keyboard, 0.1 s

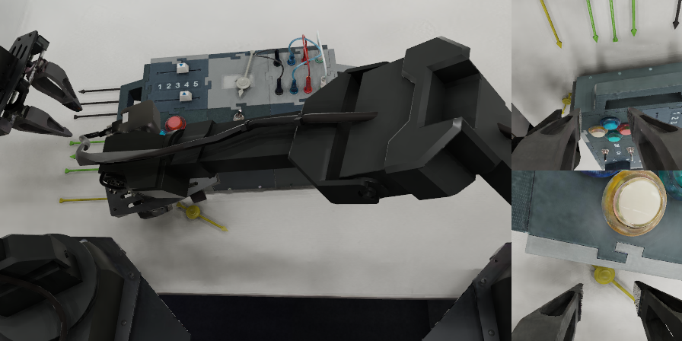R -165 648 271, 8 98 19, 96 -13 25, 40. L -320 559 368, 41 91 -8, 17 1 99, 39. Camera 706, -8 90 44, 100 8 0

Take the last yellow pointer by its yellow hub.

R> d1 f6 s1
